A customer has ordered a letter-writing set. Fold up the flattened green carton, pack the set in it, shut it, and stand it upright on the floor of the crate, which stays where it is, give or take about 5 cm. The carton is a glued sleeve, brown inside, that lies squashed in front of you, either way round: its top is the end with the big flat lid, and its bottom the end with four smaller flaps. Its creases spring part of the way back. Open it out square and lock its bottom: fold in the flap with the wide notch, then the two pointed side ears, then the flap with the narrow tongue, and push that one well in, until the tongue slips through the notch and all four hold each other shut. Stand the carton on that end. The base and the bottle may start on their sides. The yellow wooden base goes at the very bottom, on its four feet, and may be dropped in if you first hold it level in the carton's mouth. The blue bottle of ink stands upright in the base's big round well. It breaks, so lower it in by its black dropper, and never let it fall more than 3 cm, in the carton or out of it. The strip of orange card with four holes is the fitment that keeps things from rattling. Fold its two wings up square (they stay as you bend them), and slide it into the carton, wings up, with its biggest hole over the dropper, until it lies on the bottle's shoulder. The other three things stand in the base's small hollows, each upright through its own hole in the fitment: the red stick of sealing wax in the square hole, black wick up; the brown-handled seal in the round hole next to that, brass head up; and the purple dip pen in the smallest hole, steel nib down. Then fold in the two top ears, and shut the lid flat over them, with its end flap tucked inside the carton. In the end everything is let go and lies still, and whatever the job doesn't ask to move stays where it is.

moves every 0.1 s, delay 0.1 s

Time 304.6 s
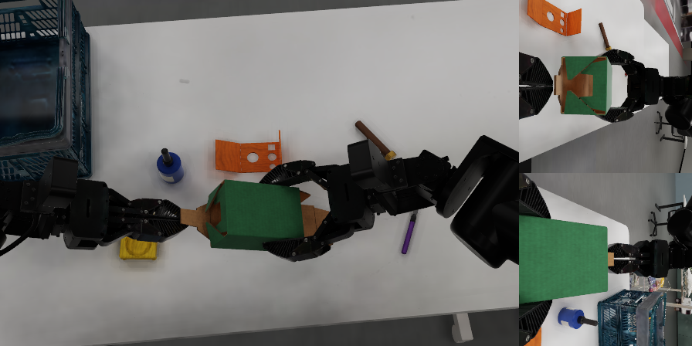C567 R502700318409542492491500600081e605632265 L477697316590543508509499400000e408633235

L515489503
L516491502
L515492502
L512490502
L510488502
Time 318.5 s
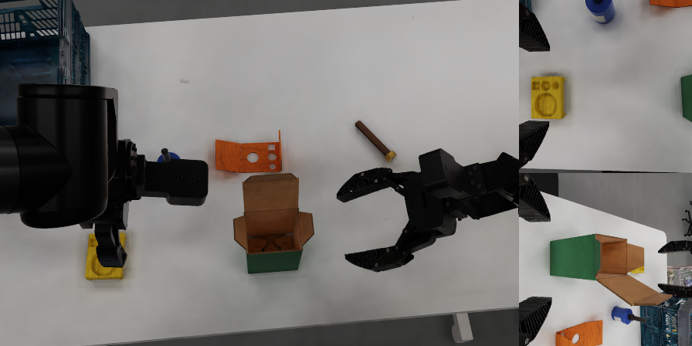C567 R531705316419557492490500600084e621621260 L450703315492600501503501400080e416582273

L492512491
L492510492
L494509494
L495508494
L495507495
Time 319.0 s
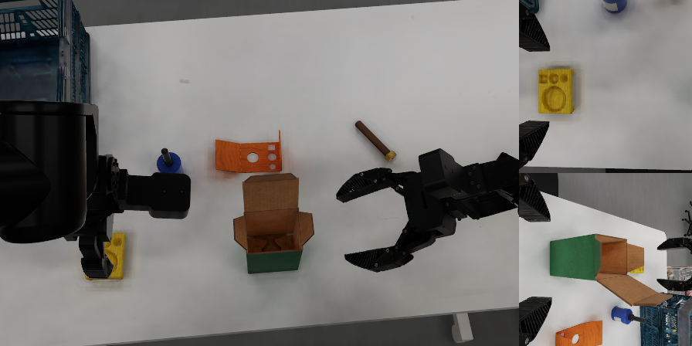C567 R531705316419557492490500600084e621622260 L446707312492600501503501400080e413583271

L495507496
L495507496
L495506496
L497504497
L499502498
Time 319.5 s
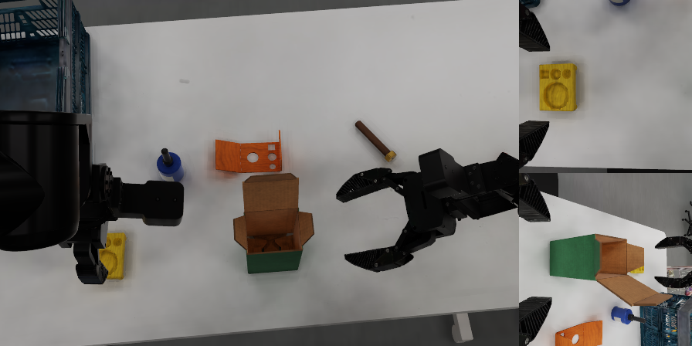C567 R531705316418557492490500600084e621622260 L444709310492600501503501400080e412584270

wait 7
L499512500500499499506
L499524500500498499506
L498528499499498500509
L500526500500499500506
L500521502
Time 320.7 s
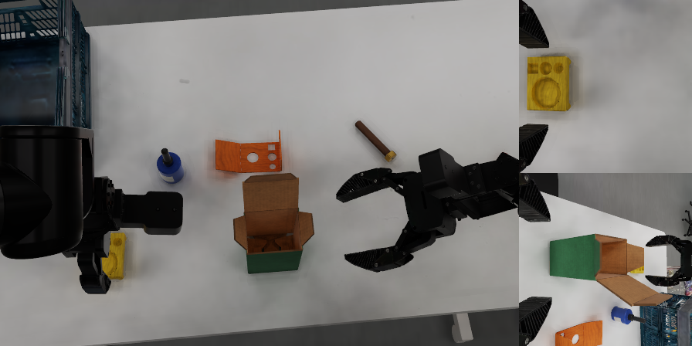C567 R531705316418557492490500600084e621622260 L443718309493600500504500400088e413590270

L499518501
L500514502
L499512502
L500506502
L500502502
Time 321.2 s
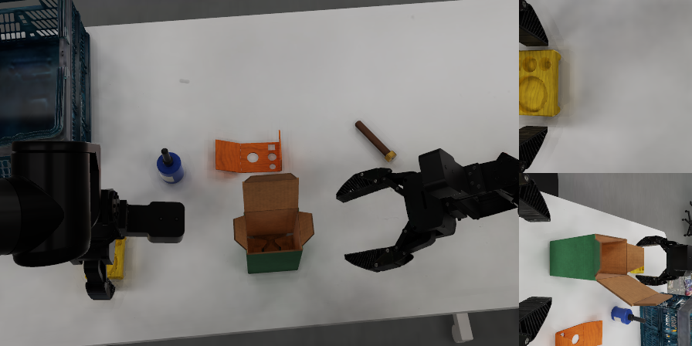C567 R531705316418557492490500600084e621622260 L443726309493600500505501400090e415596271

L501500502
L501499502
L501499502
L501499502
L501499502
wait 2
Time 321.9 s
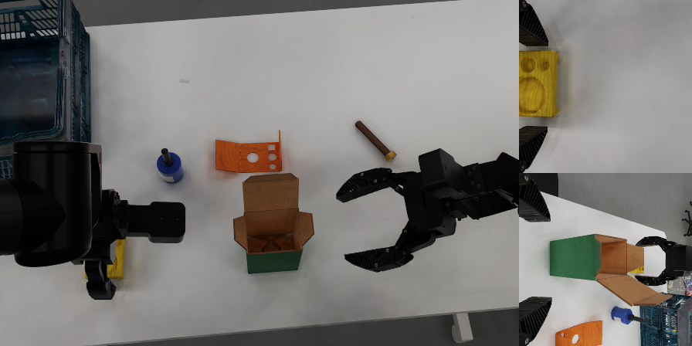C567 R531705316418557492490500600084e621622260 L443727309493600500505501400090e416596271

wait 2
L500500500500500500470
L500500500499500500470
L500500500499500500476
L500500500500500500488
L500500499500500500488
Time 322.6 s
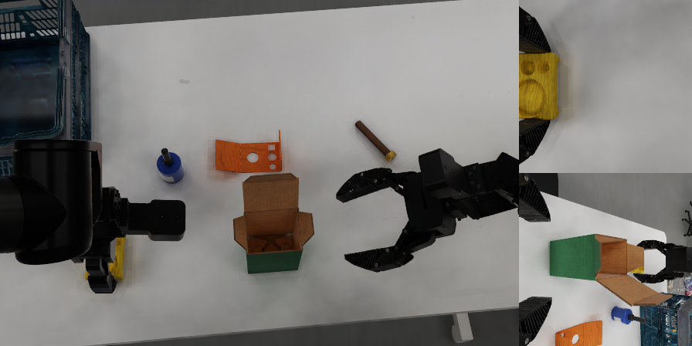C567 R531705316418557492490500600084e621622260 L443727310493600500505500400073e416596271

L500500499500500500488
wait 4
L500484498500503500490
L501468496500507500490
L505453496500512499490
L509446493500515499490
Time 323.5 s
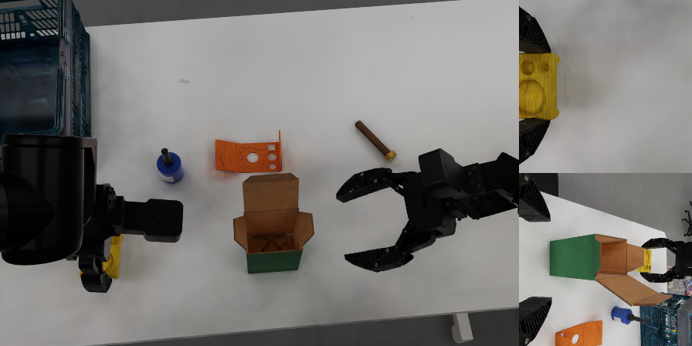C567 R531705316418557492490500600084e621622260 L443718308493600500498500400073e413589270

L515442493500519499490
L521441493500522499490
L528443494501526499490e496460490
L532445495501528500490e499464490
L541452495500531500490
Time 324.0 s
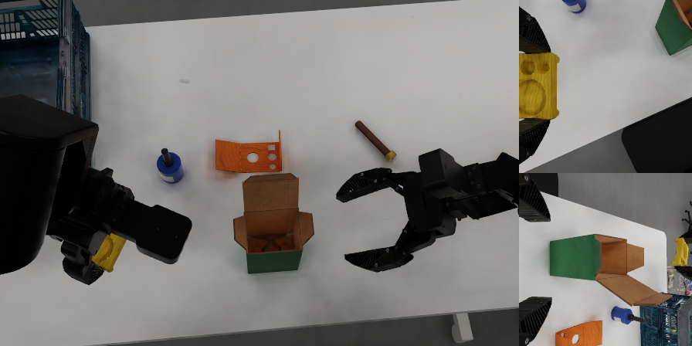C567 R531705316418557492490500600084e621622260 L453689305495600503460501408073e410567266

L547455499501533499490
L553465501501535500490
L556472503501537501490
L560487506501537501490
L560498511502536500490e537508524
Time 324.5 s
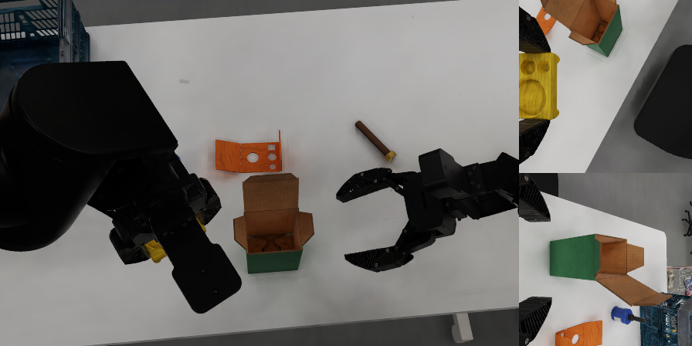C567 R531705316418557492490500600084e621622260 L479671304497600506413501450073e420555269

L556517511501530501490e538525528
L552531512501524501490
L539540510500513500490
L528541511500504500490e521545516
L515538510e510546510
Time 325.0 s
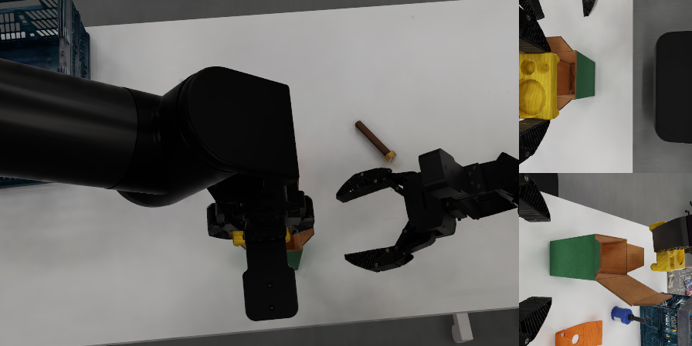C567 R531705316418557492490500600084e621622260 L504683309499600510400500491073e439565281

L513534505
L507518503
L502506500e500510500
Le497506500
hold
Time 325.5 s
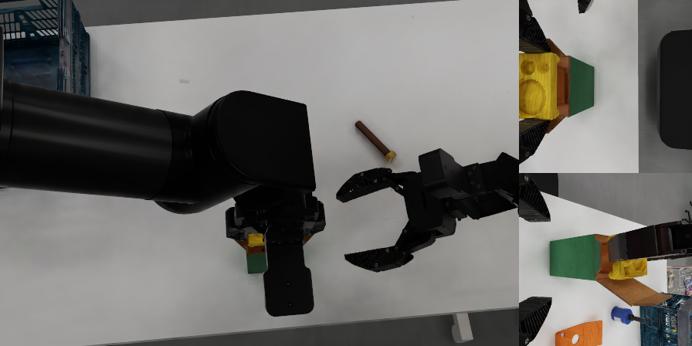C567 R531705316418557492490500600084e621622260 L508693312499600510400500491073e443578283

hold
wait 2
L500505500
L500509500
L500509500499500501490
L500507500e494519499
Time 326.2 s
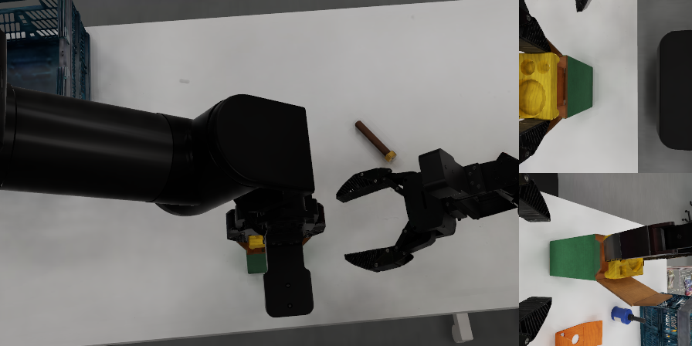C567 R531705316418557492490500600084e621622260 L508695312499600509400500491073e443580283

L500507500e491522498
L502508498
L501506499
L500506500
L500504499500500500514e496511498
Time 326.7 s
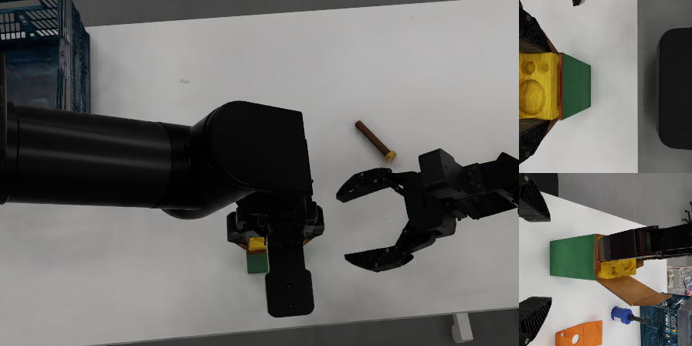C567 R531705316418557492490500600084e621622260 L508698312499600509400499491073e441587283

L500503499500500500512e495510498
L499502498499499500510
hold
hold
hold
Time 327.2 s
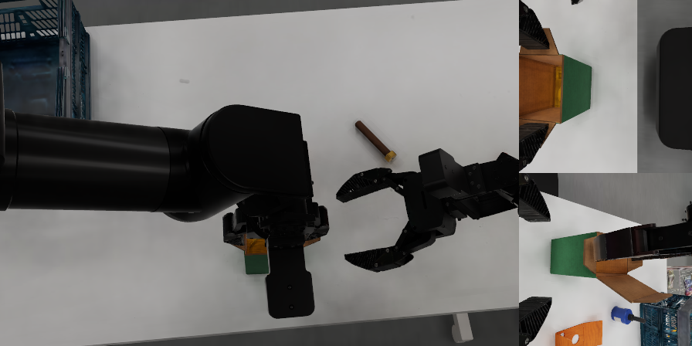C567 R531705316418557492490500600084e621622260 L508699312498600509400499490084e440589282

hold
hold
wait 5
L500484500
L500467500
L488460502503501499491
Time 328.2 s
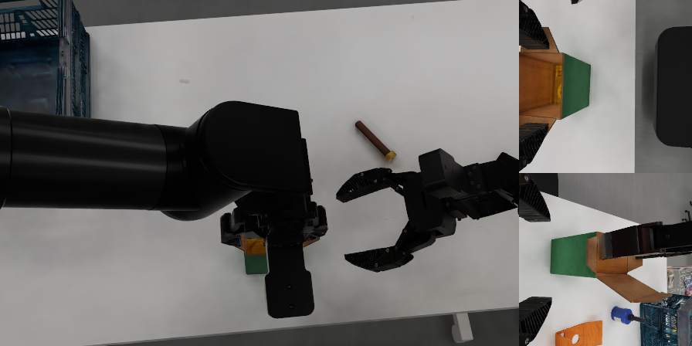C567 R531705316418557492490500600084e621622260 L507695311497600508401498490084e438587282

L473463500504501499491e460484487
L453475507505500500483e452489481
L446483514505501499487
L440491522505500500484
L440495527506500501489
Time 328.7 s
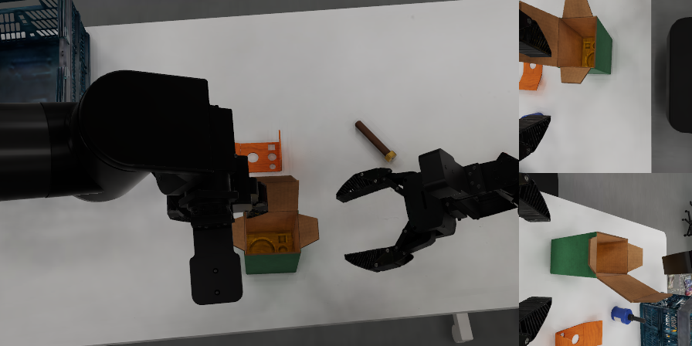C567 R531705316418557492490500600084e621622260 L487682316499599515400500491066e420580275

L441500532506500501485
L442502535505500500489
L445509539505499500490e489509492
L448515543505499501494e497514498
L470525538
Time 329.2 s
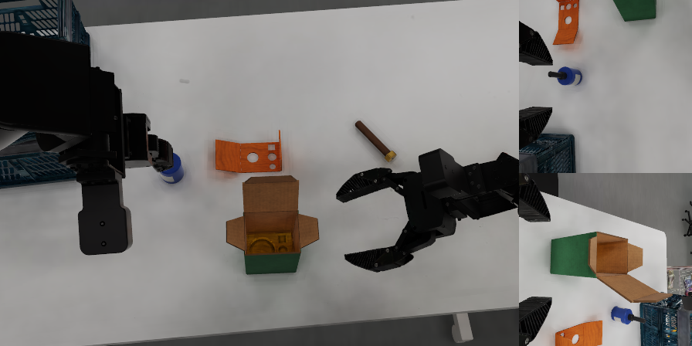C567 R531705316418557492490500600084e621622260 L460683332499597524400501492049e409578268

L488528534
L499518518
L496506506
hold
hold
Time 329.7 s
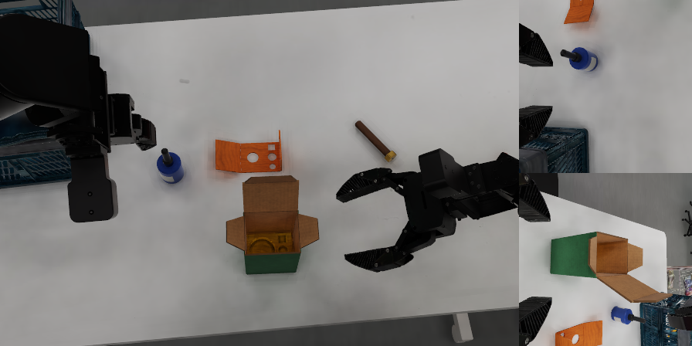C567 R531705316418557492490500600084e621622260 L452692345498597526400500491046e415584272

L502500500
L502500500
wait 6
L512486498
L524471495
L525482499
L516501502
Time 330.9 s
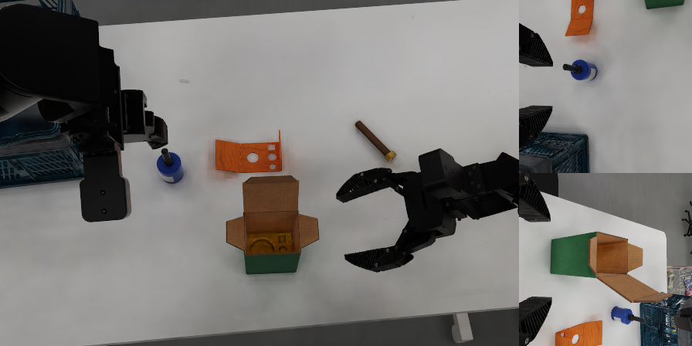C567 R531705316418557492490500600084e621622260 L457688343498597525400500491046e415582272

L509511500
L505508502
L504506502
L504506501
L504506501
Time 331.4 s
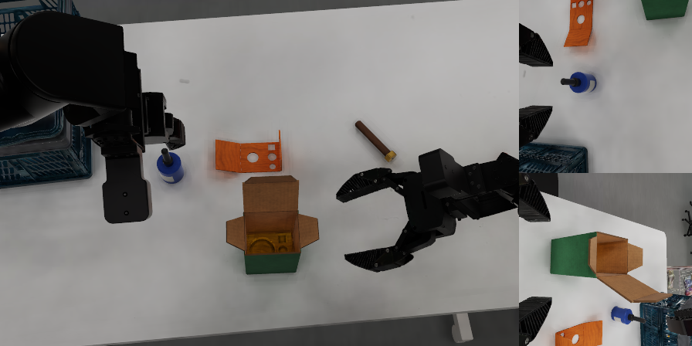C567 R531705316418557492490500600084e621622260 L463690344498597526400500491046e418584274

L504505502
L504505502
L502503501
hold
hold
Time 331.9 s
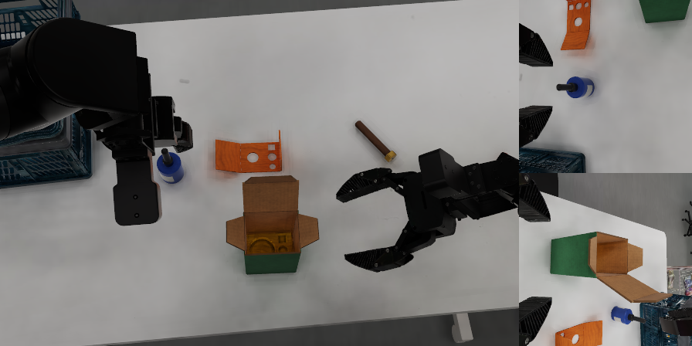C567 R531705316418557492490500600084e621622260 L466692344498597526400500491046e420585275

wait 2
L499511503500499500492
L498522505500499500492
L498526503500500500488
L497523503500500500491
L498518503500500500494
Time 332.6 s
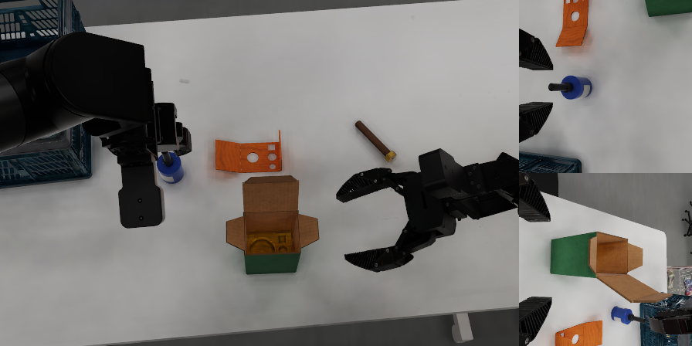C567 R531705316418557492490500600084e621622260 L465699346499596526400501491036e423589276

L498515502
L498513502
L499512502
L499507501
L499503500
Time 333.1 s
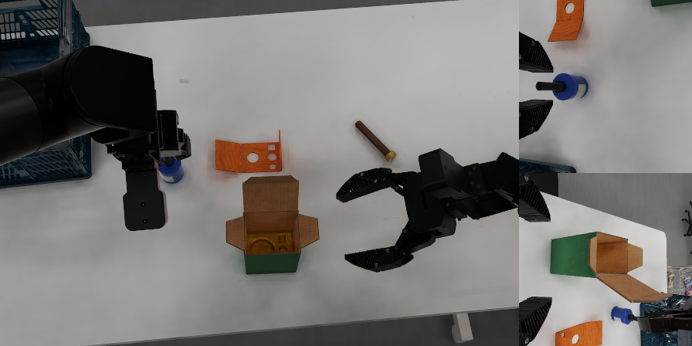C567 R531705316418557492490500600084e621622260 L465706347499596527400501491032e426593277

hold
hold
hold
L500500499499500501468
L500500499499500501468
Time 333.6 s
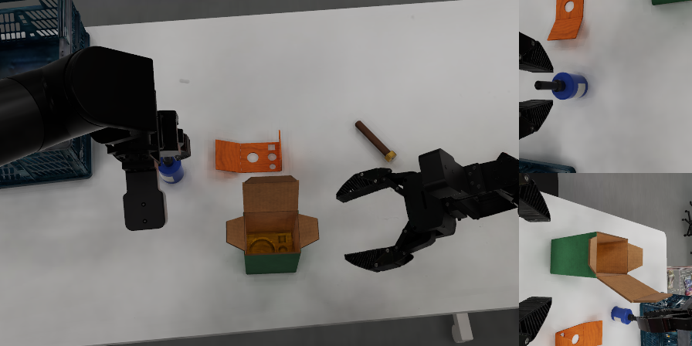C567 R531705316418557492490500600084e621622260 L465706347498596526400501491027e426594277

L500500500500500500478
L499500500500500500490
L499500500500500500490
L500500500500500500490
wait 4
L501483497
L501466495
L508449493
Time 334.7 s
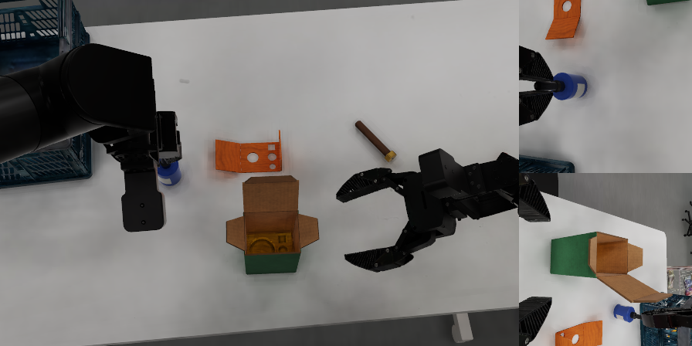C567 R531705316418557492490500600084e621622260 L464703346497597525400500491011e425591277

L513441489
L519439483
L522440480501502499490
L528445474501503499490e484483488
L531448472e487487489
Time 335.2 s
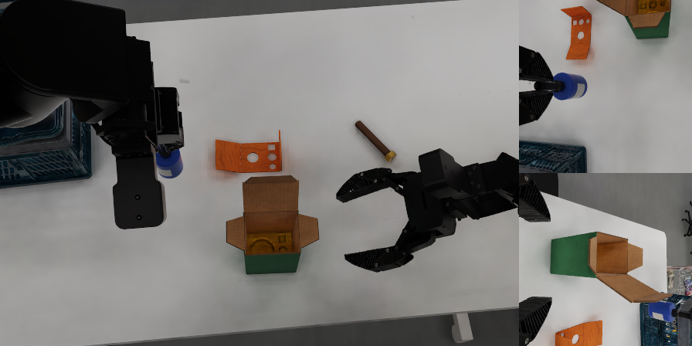C567 R531705316418557492490500600084e621622260 L470675337497597525400499491011e415578272

L538456466
L542461464501503499490
L547479462501503499490
L551494463
L547519470
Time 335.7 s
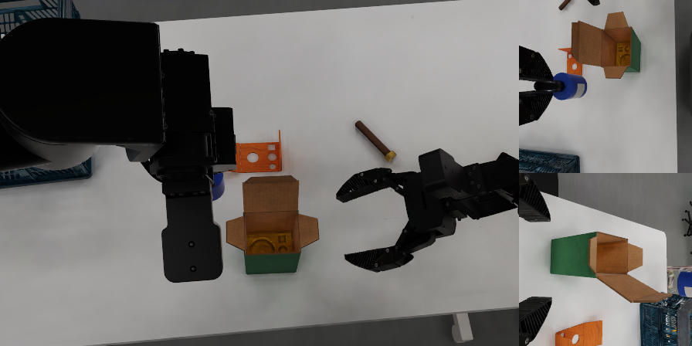C567 R531705316418557492490500600084e621622260 L489658319498596527400500492011e414574271

L540535481499503500490e527529519
L526539491e522530514
L517534498
L507518502
L502507500
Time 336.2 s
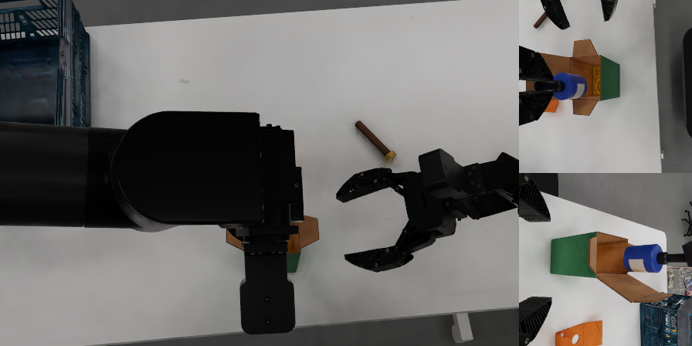C567 R531705316418557492490500600084e621622260 L503673313499597526400500495011e425583278

L501500502
hold
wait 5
L501507498
L501515496499499500490
L499525495
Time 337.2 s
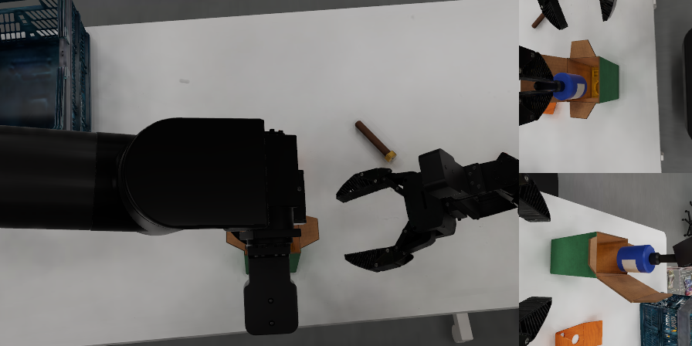C567 R531705316418557492490500600084e621622260 L504676313499597526400501495011e426585278

L499529499
L498532499
L498530498
L498519498
L498516499
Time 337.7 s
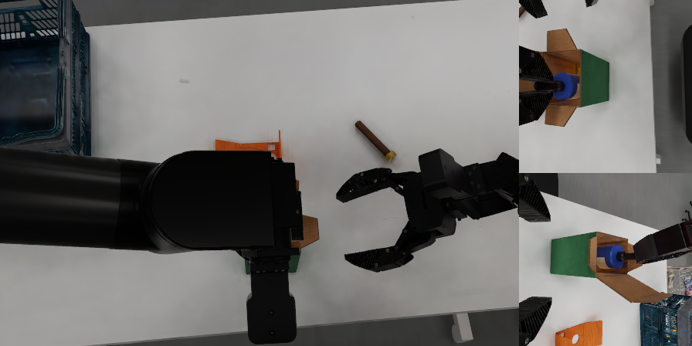C567 R531705316418557492490500600084e621622260 L504689312499597525400500494011e428592278

L499517501
L498518498e501514498
L499513499e500513497
L499510498
L498508500
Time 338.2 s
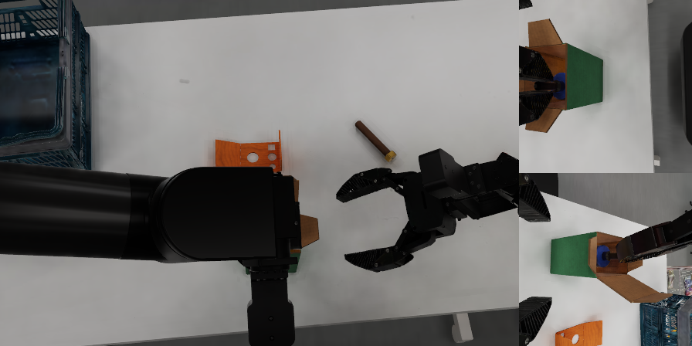C567 R531705316418557492490500600084e621622260 L504696312499597525400500494011e429597278

L499508500
L499508499
L499507499
L499505499
L499502500
